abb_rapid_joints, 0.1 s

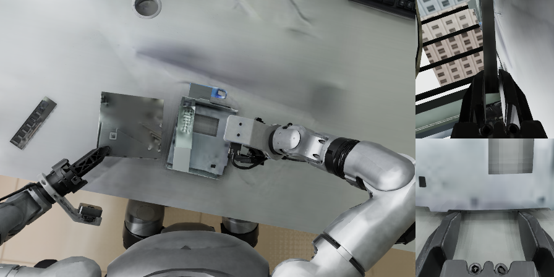R joints -79 -62 126 -7 64 -6 15, 232 -111 12, 12 54 -83, 98 -22 -1, 59. L joints -35 93 -100 -13 45 5 55, 208 157 71, 63 -76 -18, 5 27 -96, 14. Camera 151 3 718, 12 -8 -99, -1 -100 7
T_ROB_R: MoveAbsJ [-79.4,-61.9,125.9,-6.5,63.6,-6.2,14.9], vmax, fine, tool0;
T_ROB_R: g_MoveTo 58.8;
T_ROB_L: MoveAbsJ [-35.5,92.7,-100.0,-13.2,45.3,4.6,55.3], vmax, fine, tool0;
T_ROB_L: g_MoveTo 14.0;

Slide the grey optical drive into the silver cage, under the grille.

T_ROB_R: MoveAbsJ [-79.4,-62.0,125.9,-6.6,63.6,-6.2,14.8], vmax, fine, tool0;
T_ROB_R: g_MoveTo 60.0;
T_ROB_L: MoveAbsJ [-34.5,91.8,-100.2,-15.2,45.5,8.1,54.1], vmax, fine, tool0;
T_ROB_L: g_MoveTo 0.0;
